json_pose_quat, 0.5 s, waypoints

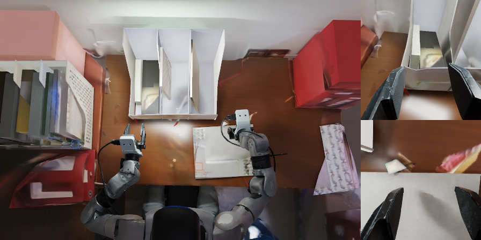R 342 -225 40, 37 4 -93, 8 -100 -1, 57. L 327 161 153, 97 -2 -25, 0 -99 11, 45. Camera 159 -3 1176, 19 0 -98, 1 -100 0
{"right": {"position": [0.342, -0.225, 0.040], "rotation": [0.012, -0.981, -0.040, -0.189], "gripper": 0.057}, "left": {"position": [0.327, 0.161, 0.153], "rotation": [0.043, 0.790, 0.036, 0.611], "gripper": 0.045}}

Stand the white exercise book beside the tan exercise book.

{"right": {"position": [0.368, -0.213, 0.026], "rotation": [0.008, -0.965, -0.032, -0.261]}, "left": {"position": [0.327, 0.161, 0.154], "rotation": [0.038, 0.790, 0.035, 0.611], "gripper": 0.046}}
